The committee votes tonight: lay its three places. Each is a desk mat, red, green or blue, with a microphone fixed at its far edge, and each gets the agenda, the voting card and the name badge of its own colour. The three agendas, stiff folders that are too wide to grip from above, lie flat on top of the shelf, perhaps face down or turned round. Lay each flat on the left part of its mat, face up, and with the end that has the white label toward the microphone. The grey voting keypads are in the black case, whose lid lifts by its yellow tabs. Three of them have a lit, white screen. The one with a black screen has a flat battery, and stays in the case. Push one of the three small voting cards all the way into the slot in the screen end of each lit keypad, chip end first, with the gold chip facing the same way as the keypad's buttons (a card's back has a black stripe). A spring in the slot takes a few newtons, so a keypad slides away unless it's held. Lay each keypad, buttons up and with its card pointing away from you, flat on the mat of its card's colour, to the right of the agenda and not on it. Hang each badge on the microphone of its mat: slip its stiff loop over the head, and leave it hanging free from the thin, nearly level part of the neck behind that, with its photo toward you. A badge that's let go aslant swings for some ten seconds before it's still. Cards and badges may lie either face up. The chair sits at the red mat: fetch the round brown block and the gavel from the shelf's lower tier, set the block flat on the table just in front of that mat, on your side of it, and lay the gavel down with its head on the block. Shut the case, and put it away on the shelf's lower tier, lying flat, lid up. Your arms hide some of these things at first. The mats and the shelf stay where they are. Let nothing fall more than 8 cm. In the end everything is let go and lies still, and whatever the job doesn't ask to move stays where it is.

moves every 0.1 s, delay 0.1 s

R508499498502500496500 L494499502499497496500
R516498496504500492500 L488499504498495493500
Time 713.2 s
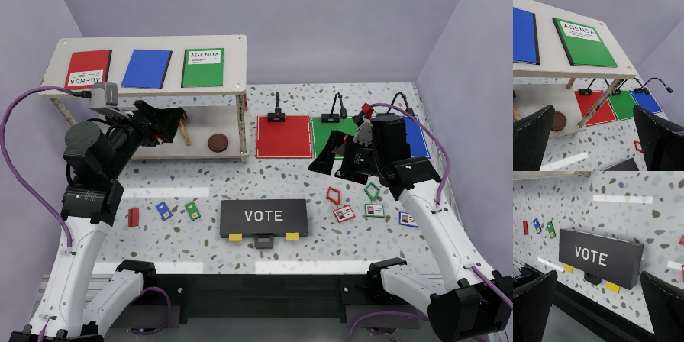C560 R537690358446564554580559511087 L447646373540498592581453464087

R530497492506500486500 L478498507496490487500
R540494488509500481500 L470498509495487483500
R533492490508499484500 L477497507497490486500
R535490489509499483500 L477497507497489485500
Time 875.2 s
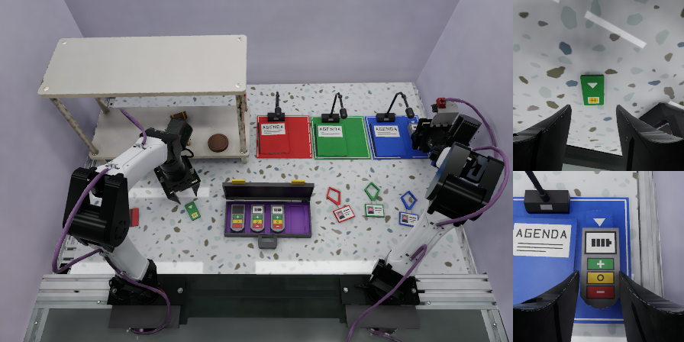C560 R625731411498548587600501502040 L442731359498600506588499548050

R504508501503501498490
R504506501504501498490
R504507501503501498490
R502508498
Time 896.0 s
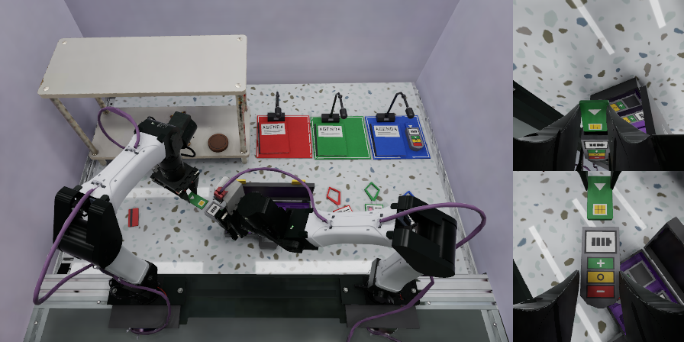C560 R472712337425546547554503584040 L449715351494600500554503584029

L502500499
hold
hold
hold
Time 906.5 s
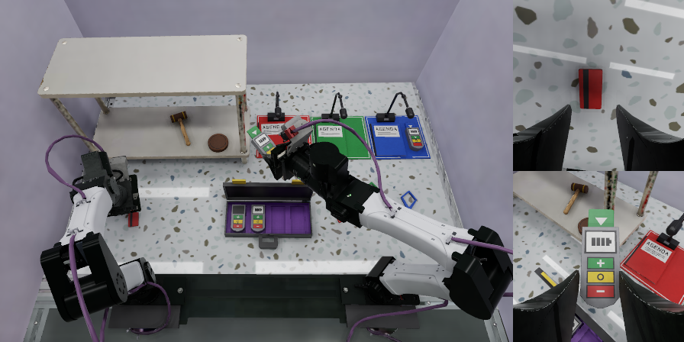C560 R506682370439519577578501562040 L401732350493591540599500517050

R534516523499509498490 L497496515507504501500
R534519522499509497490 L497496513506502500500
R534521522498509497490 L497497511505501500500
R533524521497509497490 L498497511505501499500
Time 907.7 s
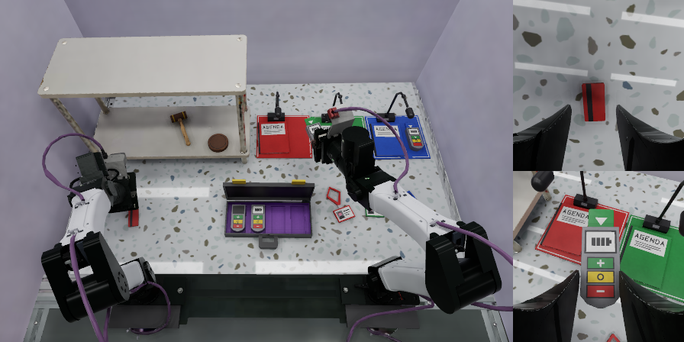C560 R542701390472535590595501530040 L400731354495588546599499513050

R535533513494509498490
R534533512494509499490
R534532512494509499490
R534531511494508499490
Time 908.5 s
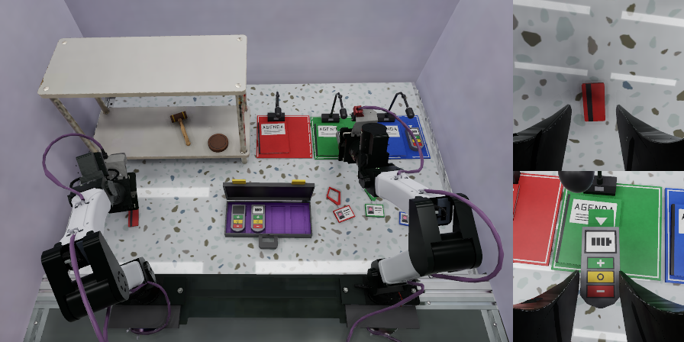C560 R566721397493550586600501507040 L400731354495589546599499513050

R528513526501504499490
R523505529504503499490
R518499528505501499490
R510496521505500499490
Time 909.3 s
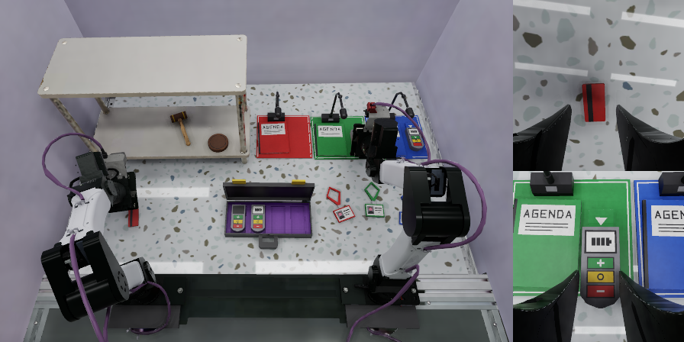C560 R577728406499551586600501500040 L400731354495588546599499513050

R505497516504499498490
R504496515504499499490
R505496515504499499490
R504496514504499499490
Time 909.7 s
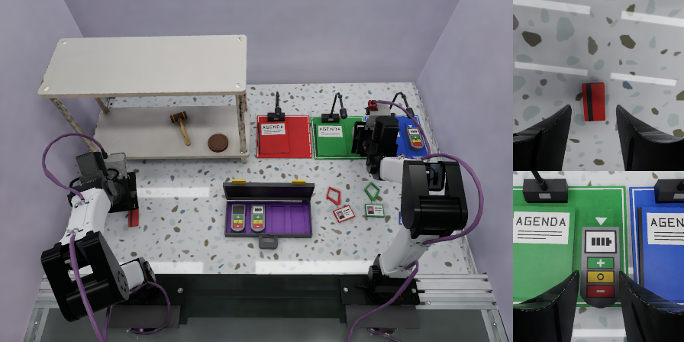C560 R578728408500550586600501500040 L400731354495589546599499513050

R503496512504498498490
R501496509504498498490
R500495508503498499490
R500495507503498499490
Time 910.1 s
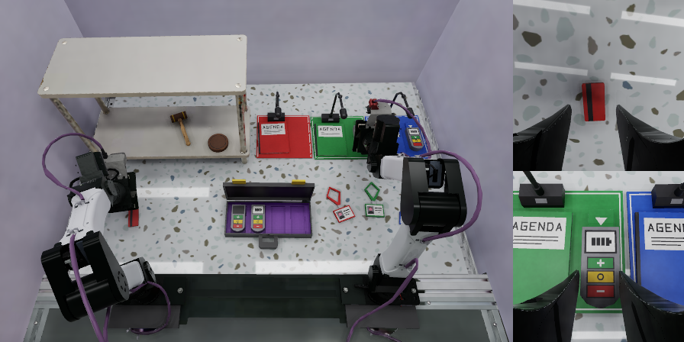C560 R579728410500549587600500500040 L400731354495589546599499513050

R500496507503499499490
R500497506
R500497505
R500497504
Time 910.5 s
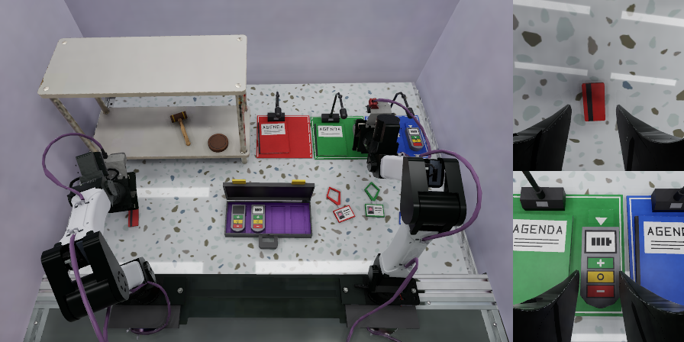C560 R579728411500548588600499500040 L400731354495589546599499513050

R500497503
R500498502
hold
hold
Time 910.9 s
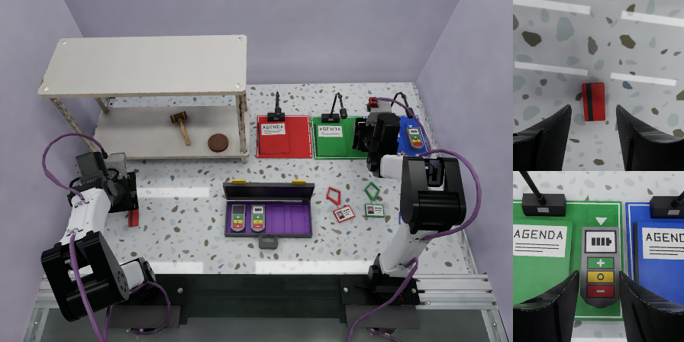C560 R579727412500547589600499501040 L400731354495589546599499513050

R500502499
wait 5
R499507499
R498512500
R498517500
R498517500
R498515499
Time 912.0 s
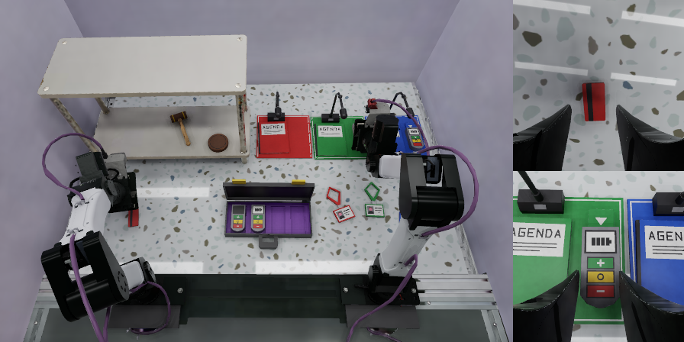C560 R579731412500547588600499501040 L400731354495589546599499513050

R498511498
R498511497
R499512495
R498513494
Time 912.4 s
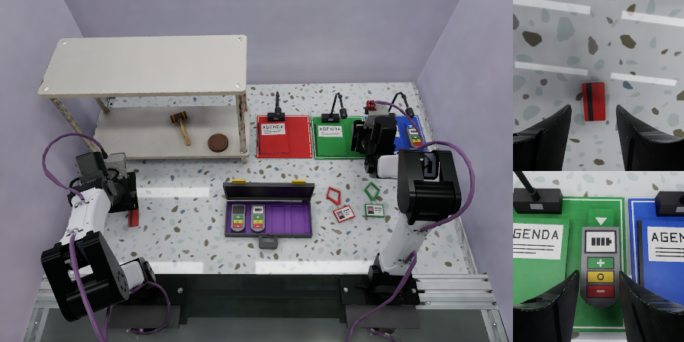C560 R579732414500546589600499501040 L400731354495589546599499513050

R498514492
R498514492
R498512492
R498510492
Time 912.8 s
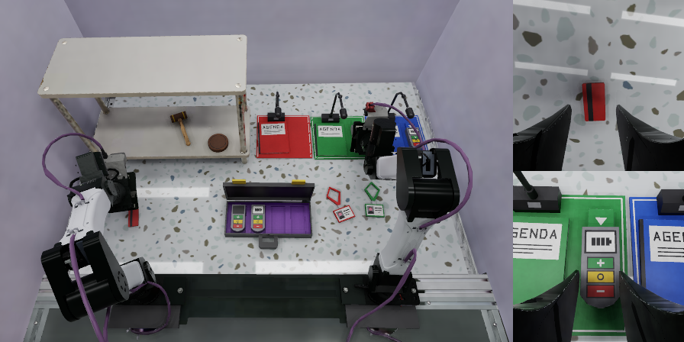C560 R579734414500546589600499501040 L400731354495589546599499513050

R498509492
R498508492
R498509492
R498509492
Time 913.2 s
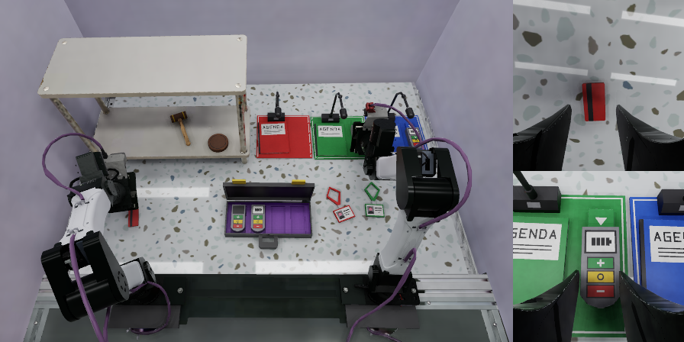C560 R579734414500545589600499501040 L400731354495589546599499513050

R498508492
R498505495
R498502498
R498501499
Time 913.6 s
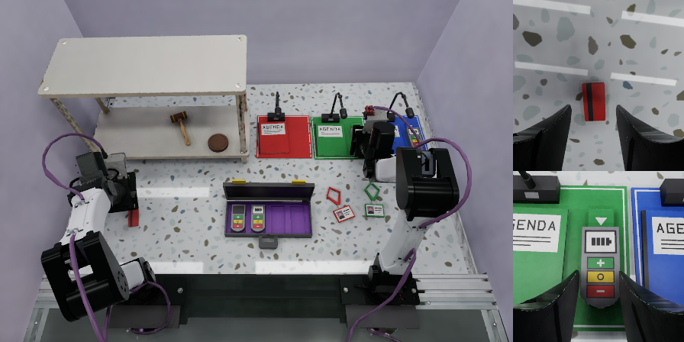C560 R579736412500546589600499501040 L400731354495589546599499513050

hold
hold
hold
R502501499
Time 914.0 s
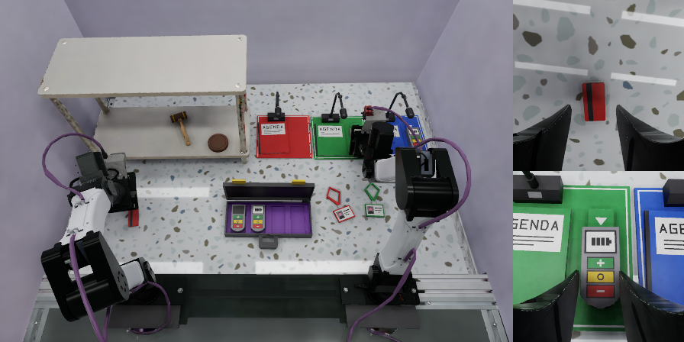C560 R578736412500546589600499501040 L400731354495589546599499513050

R502501499
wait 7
R501501499500501500514
R501501499500501500513
R501501499500501500512
hold
hold
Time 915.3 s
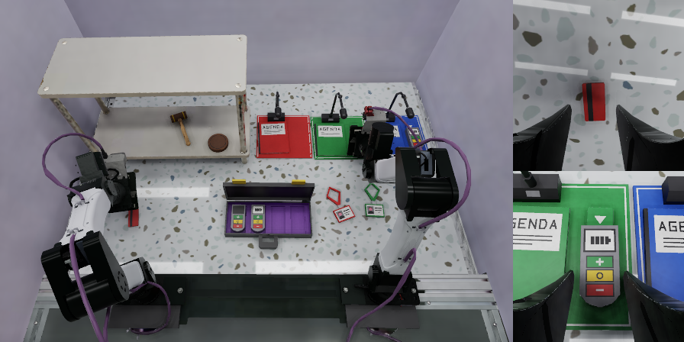C560 R579736412500547588600499500051 L400731354495589546599499513050

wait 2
R500493501
R500486501
R499474498
R499461495
R493448488500501502500
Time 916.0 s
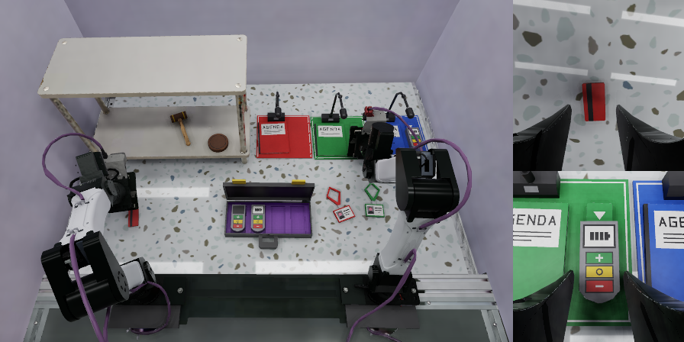C560 R579734410500548588600499500051 L400731354495589546599499513050

R487444482499501503500
R475449471495503506500
R464456462492503507500
R460462454490504508500
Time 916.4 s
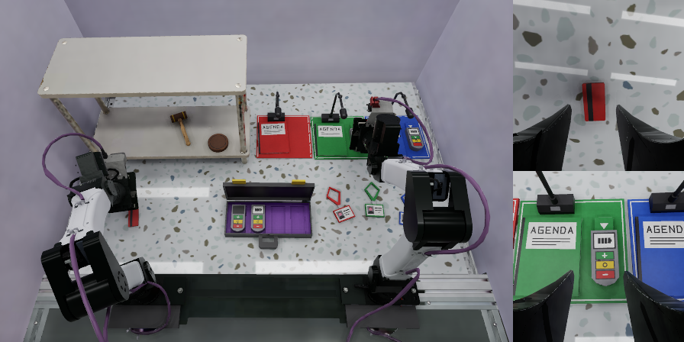C560 R573717404500547588600503498051 L400731354495589546599499513050

R461464450489504508500
R469470452490505507500
R475475455491505506500
R479478459492505505500
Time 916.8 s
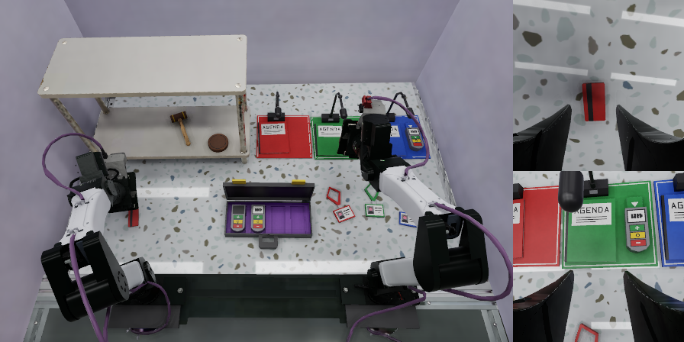C560 R561707390497552585599511497051 L400731354495589546599499513050

R480479460493505504500
R480476461495504503500
R480475462496504503500
R481475462497504503500
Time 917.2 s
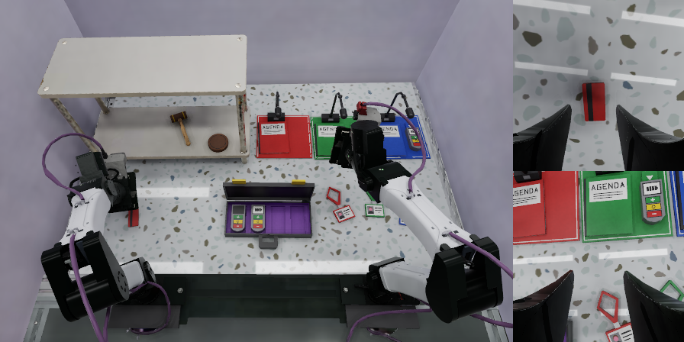C560 R553702379496557582599514495051 L400731354495589546599499513050

R481476462497504503500
R481478461497504503500
R479480462497503502500
R477482464497503501500
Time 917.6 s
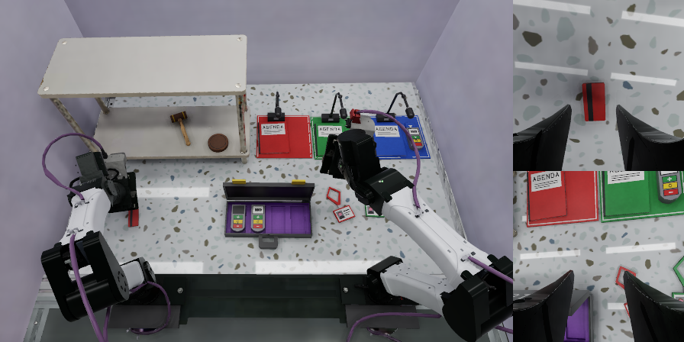C560 R544697367493558581598518495051 L400731354495589546599499513050

R477484467497503500500
R474490472498504499500
R472495476499504498500
R471500480499504497500
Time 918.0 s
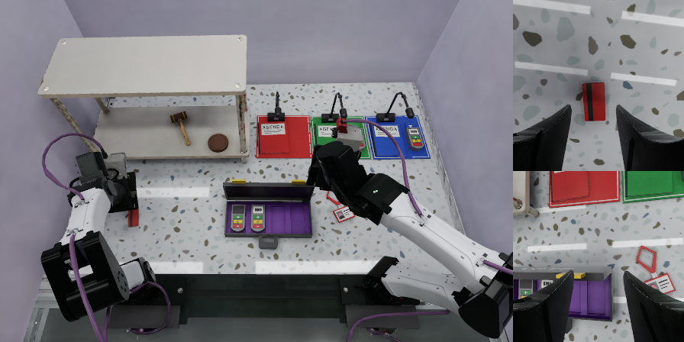C560 R533694358490560580598520498051 L400731354495589546599499513050

R470505484500505496500
R470506488501505496500
R469507491502505496500
R469511492503504496500
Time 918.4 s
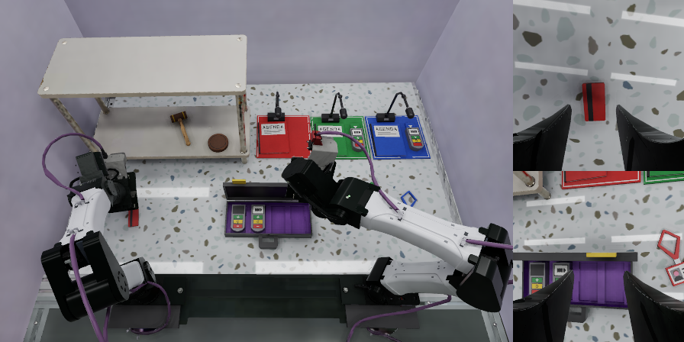C560 R521699352491562578599516499051 L400731354495589546599499513050

R470513492504504496500
R470514492505504495500
R470516493505503496500
R470517494506503496500
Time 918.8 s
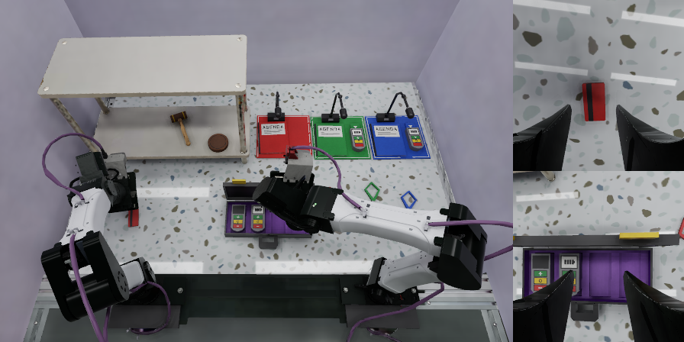C560 R511708348495563578600509499051 L400731354495589546599499513050

R471519494507503497500
R472520494507503497500
R474519494507502497500
R479515496507502498500
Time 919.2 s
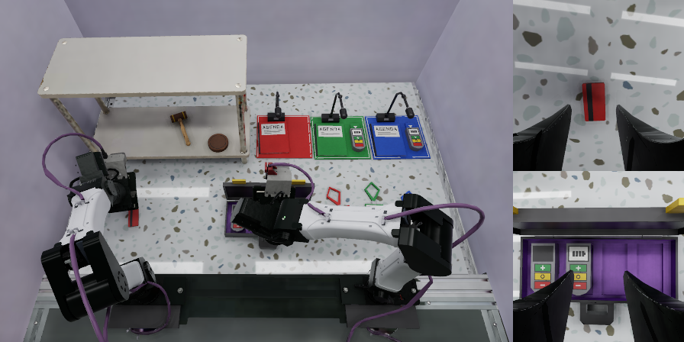C560 R503718344499562578600503499051 L400731354495589546599499513050

R482510497507502498500
R487502500507502499500
R489500501507501499500
R492500501506501499500
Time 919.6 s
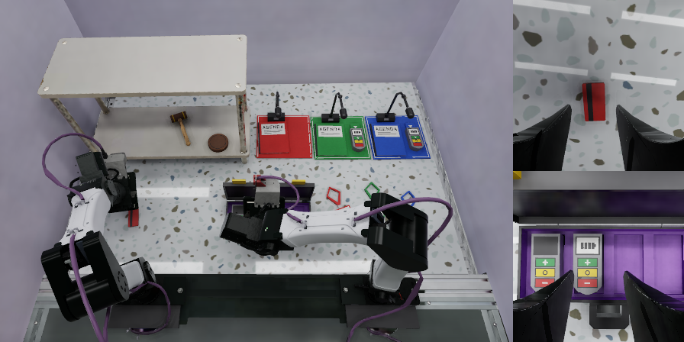C560 R499724343500560580600501498051 L400731354495589546599499513050

R493501500506501499500
R494502499505501498500
R494501499505500497500
R495500500505500497500
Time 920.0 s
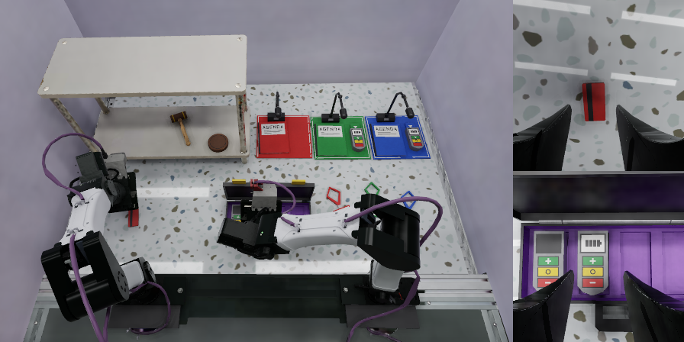C560 R498727342501559581600501498051 L400731354495589546599499513050

R495500500505500497500
R495499501505500498500
R496496501505500498500
R496494502505500498500
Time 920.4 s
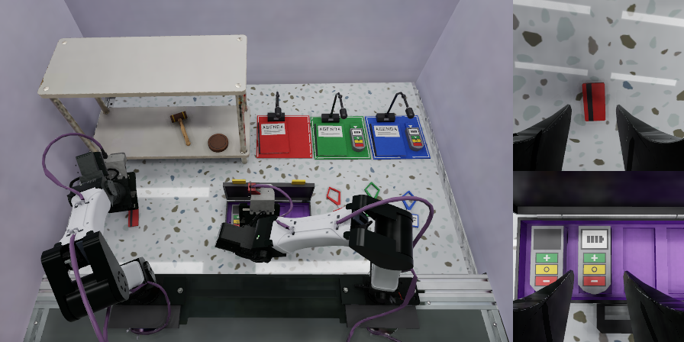C560 R497729341501559581600500498051 L400731354495589546599499513050

R498493502505500498500
R498493502504500498500
R498492502504500498500
R499493502504500498500
